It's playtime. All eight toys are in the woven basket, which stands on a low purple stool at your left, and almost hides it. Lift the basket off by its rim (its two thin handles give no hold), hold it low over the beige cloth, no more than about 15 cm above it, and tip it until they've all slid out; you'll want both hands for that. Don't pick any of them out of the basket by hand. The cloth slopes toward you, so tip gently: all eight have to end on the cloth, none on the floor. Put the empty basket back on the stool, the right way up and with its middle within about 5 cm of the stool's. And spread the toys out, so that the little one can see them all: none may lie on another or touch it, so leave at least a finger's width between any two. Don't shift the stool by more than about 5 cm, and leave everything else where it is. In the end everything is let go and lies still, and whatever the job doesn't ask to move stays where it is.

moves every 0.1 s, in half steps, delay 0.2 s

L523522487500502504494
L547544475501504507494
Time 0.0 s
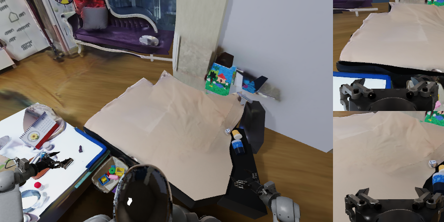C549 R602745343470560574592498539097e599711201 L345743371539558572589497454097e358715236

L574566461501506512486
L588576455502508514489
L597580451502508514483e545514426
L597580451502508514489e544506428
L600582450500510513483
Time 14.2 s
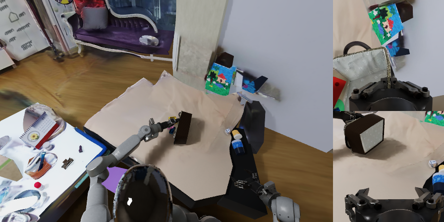C549 R602745343470560574592498539097e599711201 L535749442585517551527405486005e410732337

L592498444496502482496e551552484
L592498444494504481496
L588496446495504479496
L585498449495502479496
L563504451492502476496
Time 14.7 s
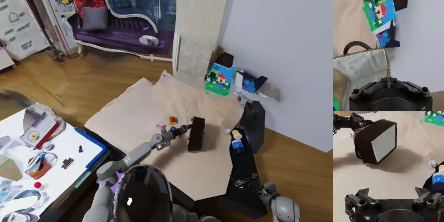C549 R602745343470560574592498539097e599711201 L558749429587506549513401490005e421742334

L546504454490502468496
L522508466488500467496
L512508472490500470496
L505502487493500483496
L505502494496500494496
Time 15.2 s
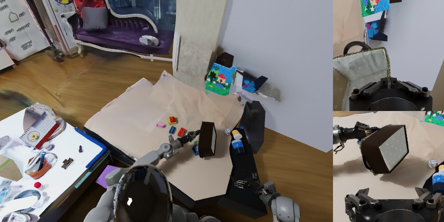C549 R602745343470560574592498539097e599711201 L567750419587488549489401496005e429750329

L503494499
L504494497
L504496497
L504496497
L504498497
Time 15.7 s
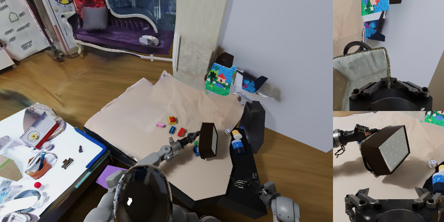C549 R602745343470560574592498539097e599711201 L567750419586487549487401498005e430752327

hold
hold
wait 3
L498476477504500513496
L497454453508500529496
Re505456494 L501420424516502540496
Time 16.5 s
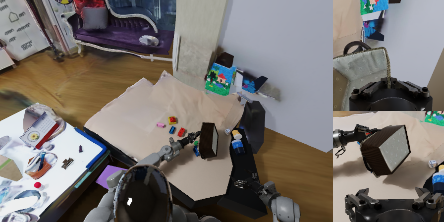C549 R602745343470560574592498539097e599710201 L567751418586491550490400498005e428750328

Re506442492 L506406404519504546496
L506410397520506549496
L500420399519506550496
Re506450496 L478442419520504549496
Re506436496 L459454439519504546496
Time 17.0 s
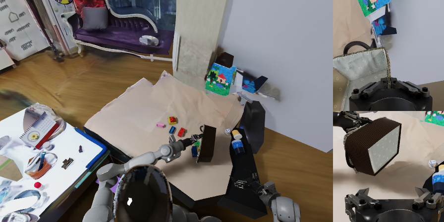C549 R602745343470560574592498539097e600704200 L566734398584522550533407486005e417738336

L431478476517504540496
L420484493515506532496
Re504456500 L403502513514502530496
Re504448500 L405500514512504529496
L402506515512504529496e440478481
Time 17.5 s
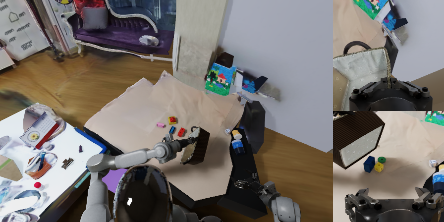C549 R602745344470560574592499539097e601699200 L550729391575542550560425472005e407721341

L401504519513502527496e442486477
L398508520511502526496
Re504464502 L395508520512502529496
Re503464504 L392508523512502529496
L392514519512502529496e442480464
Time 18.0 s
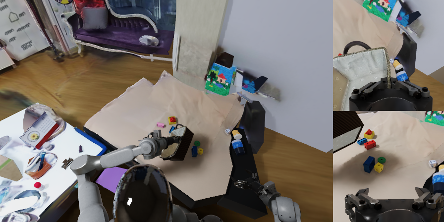C549 R602745344470560574592499538097e601693200 L525731395565555552575446463005e391714335

L388518521512502529496e442482459
L388518521513502527496
R468498519501492507489 L383522518513502527496
R437496540501486512489 L380530510512504529496
R405498559500478518477 L378544493512504529496
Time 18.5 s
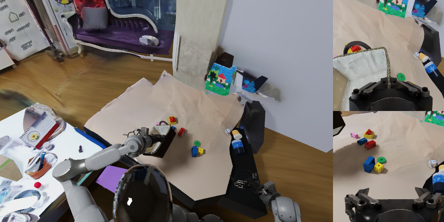C549 R601745345468559574592500540095e604691203 L498736399553564556584470455005e376708324

R387498568500474522483 L377556477513504527496e428468413
R379500570500472522476 L389572454510506523496e429470401
R379502569498472521484e574496610 L393574445510506523496
R375504560494472520483e569492621 L400580435510506521496
R372510553491472518490 L403582430509506518496
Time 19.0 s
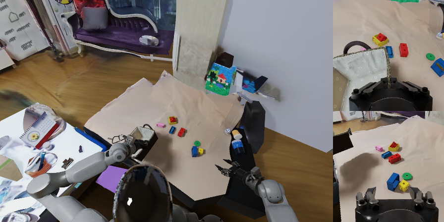C549 R574743361443551565580515558061e618693222 L469750393541568561586495448005e360702302

R365516543486472515494 L403582430509506518496
R364520538482472513500 L402580432509506518496
R365532532478474507500 L404582433507506517496
R369546527473476500500 L401582434507504517496
R392562523466482487500 L399582435509504518496
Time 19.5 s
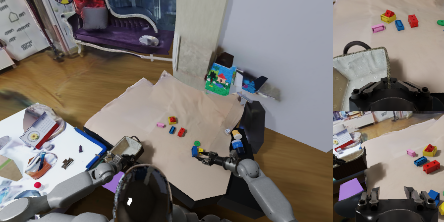C549 R542746372425549544563532571051e629692255 L445770377535568565581513443005e351696275

R415574521461488475500 L398582436508504520496
R470556527468500466500 L403590444505504516496
R516544531475506458500 L410594452506502514496
R586556538477520443500e436296589 L436606472503500511496
R638566551479530431500e418286581 L462614487501500507496
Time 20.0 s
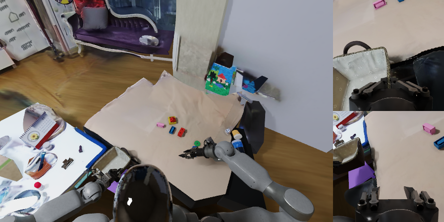C549 R524756378431568524563540567051e627683287 L423790363529566569575529440005e350689261

R676562564488536427500e416312558 L487604500
R684552563496534433500e424364544 L487592503
R626536540498522456500 L492568503
R579528525499516472500 L491554500
R540516514498508486500 L490528502501498503525
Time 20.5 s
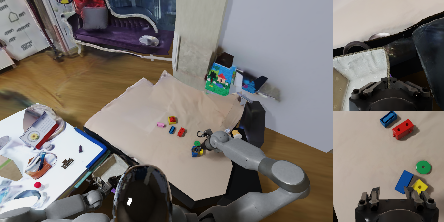C549 R554767391476593529588508547051e614652300 L420814362528567569574530440005e350696270

R513510500e461458518 L493510501501498503525
R502506496e466462514 L492504498502498501521
R508506497 L495504497500500500506
R504508497 L493504496
R501506498 L494502499
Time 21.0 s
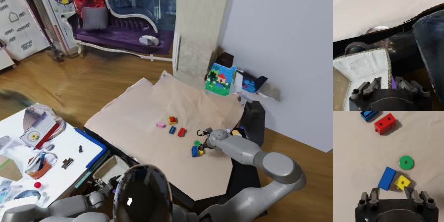C549 R559768393483594529590502545051e608646304 L420817362528567569574531441029e350699273

L494500499
L496500500
hold
hold
hold
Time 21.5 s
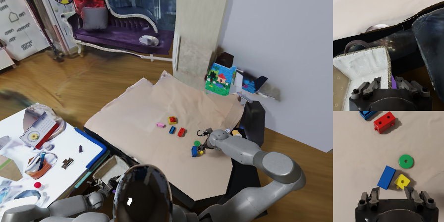C549 R560769393483594529590503544051e607646305 L419817362527567569574531441029e350698271

hold
R491516500501516503500 L492482480
R483530498500534504500 L486464461
R477540488497538505500e464484535 L484442444500500500512
R475538492497538505500e460484538 L486426439500500500512
R483548494496536503500 L487418442498500499532
R478554495497536505500 L493414447499500497526
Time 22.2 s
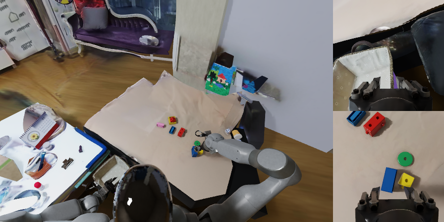C549 R556775393487593533598507517051e604646310 L414807353526567570574533441038e350688261

R480558508499520502500 L496424464501500498531
R485564517 L500440473501502498518e519436458
R492558525e506556537 L504466488501502498510e512462486
R493548523e514558525 L503490495
R494522515501500503460 L505498498
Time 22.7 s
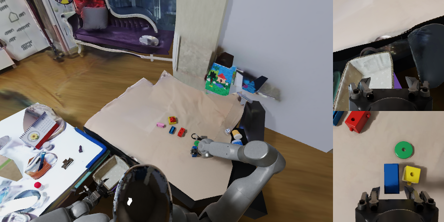C549 R553791395492594534600508502051e599651320 L412791344527567569574532441077e354673247

R497504510502500501460
R499496506502500501460
R499498502500500500470
R499498502500498500470
R499498502500498500470
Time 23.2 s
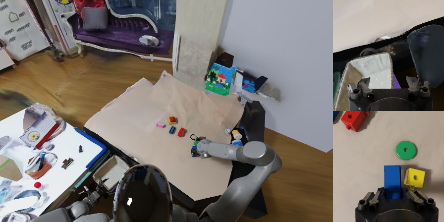C549 R553794397491594534600509501031e600657323 L412791344527567569574532441077e354671246

hold
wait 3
R497478501
R495458502
R471462503
R448480500e498510508
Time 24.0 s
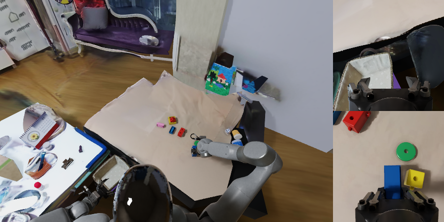C549 R552790397491594534600509502031e600657323 L412791344527567569574531441077e354671246

R446504499e499526520
R455520500
R480530499
R493528501
R500518500500502500518e515530501
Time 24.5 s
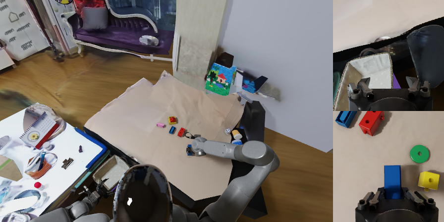C549 R543791398490594534600509502031e600659324 L412791344527567569574531441077e354671246

R500508500500500500518e521528495
R499500502501500503516
R501500503500500500505
hold
hold
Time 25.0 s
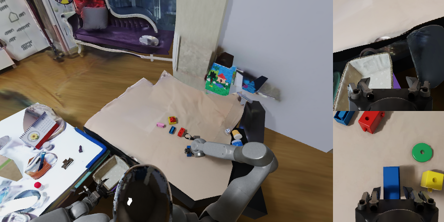C549 R543793398490594534600510502048e602663325 L412791344527567569574531441077e354671246

hold
hold
R503466490
R504432484
R500400491504500502500
R496392495e536478442
